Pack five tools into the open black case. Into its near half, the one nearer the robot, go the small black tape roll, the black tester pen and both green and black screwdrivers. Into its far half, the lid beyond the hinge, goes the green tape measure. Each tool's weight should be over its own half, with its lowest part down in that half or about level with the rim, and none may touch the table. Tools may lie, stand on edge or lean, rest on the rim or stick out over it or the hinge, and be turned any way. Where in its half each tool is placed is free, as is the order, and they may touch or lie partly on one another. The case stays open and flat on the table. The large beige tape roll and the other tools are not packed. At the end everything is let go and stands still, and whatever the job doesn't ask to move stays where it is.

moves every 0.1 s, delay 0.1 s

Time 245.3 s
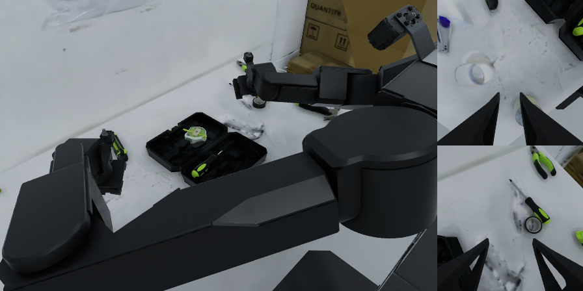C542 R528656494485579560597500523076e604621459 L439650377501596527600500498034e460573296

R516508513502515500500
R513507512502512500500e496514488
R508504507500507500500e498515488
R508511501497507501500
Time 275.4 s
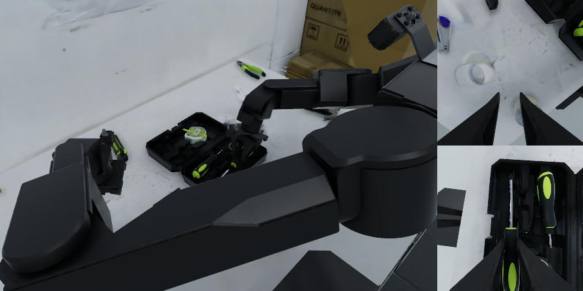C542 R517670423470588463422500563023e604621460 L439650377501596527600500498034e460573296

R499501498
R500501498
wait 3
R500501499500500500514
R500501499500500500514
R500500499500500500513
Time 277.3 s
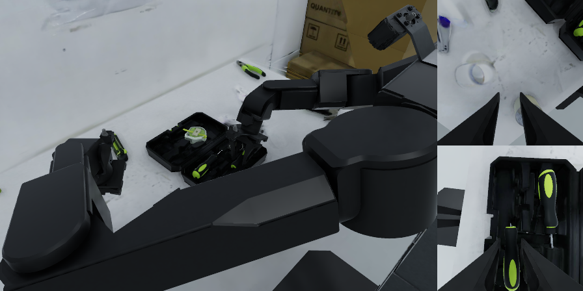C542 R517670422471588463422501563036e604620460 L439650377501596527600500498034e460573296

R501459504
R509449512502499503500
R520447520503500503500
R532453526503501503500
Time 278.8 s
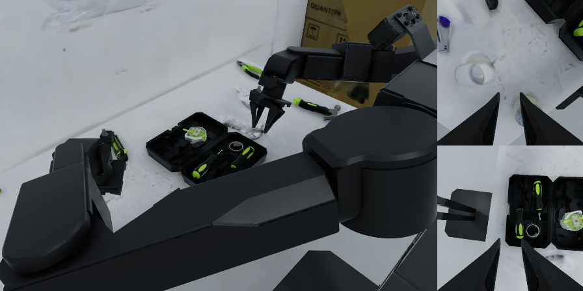C542 R531644428471588463422501562036e618606470 L439650377501596527600500498034e460573296

R500497503
R499498502
hold
R500499502
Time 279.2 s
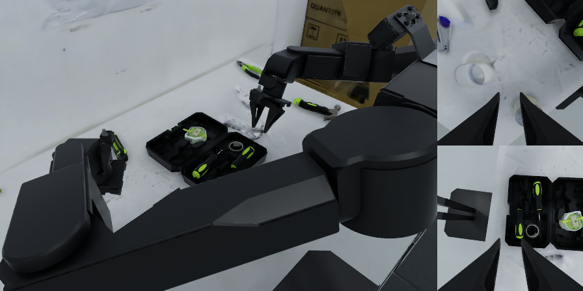C542 R531644428471588463422500562036e618606470 L439650377501596527600500498034e460573296

R500499502
R500499502
hold
hold
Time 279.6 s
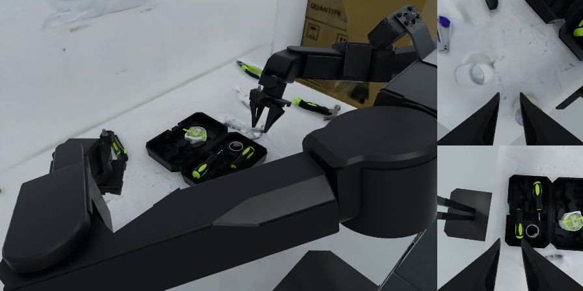C542 R531644428471588463422500562036e618606470 L439650377501596527600500498034e460573296

hold
hold
hold
hold
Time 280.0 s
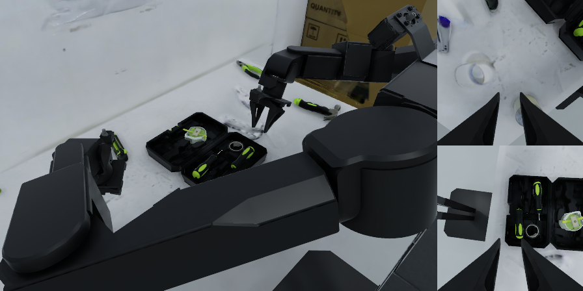C542 R531644428471588463422500562036e618606470 L439650377501596527600500498034e460573296

hold
hold
hold
hold
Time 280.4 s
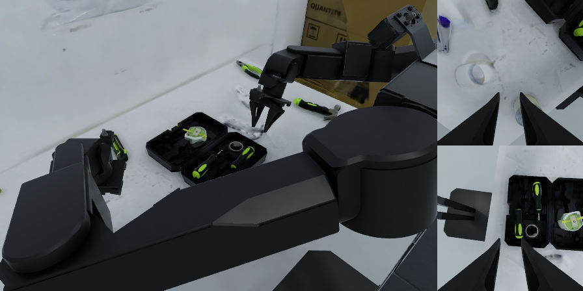C542 R531644428470588463422500562036e617606470 L439650377501596527600500498034e460573296

done
